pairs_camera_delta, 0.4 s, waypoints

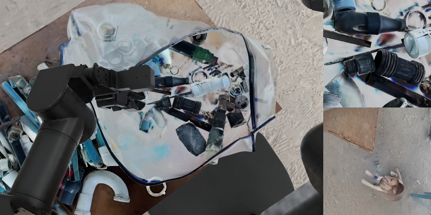R 321 -287 803, -62 -40 67, 66 -73 17, 105. L -58 -18 967, 42 16 89, 4 98 -20, 9. Camera 970, 0 -20 -98

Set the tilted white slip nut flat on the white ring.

L: position x=-2 y=+5 z=-2 rotation rx=-0.3 ry=+0.1 rz=-0.4 grip=-9
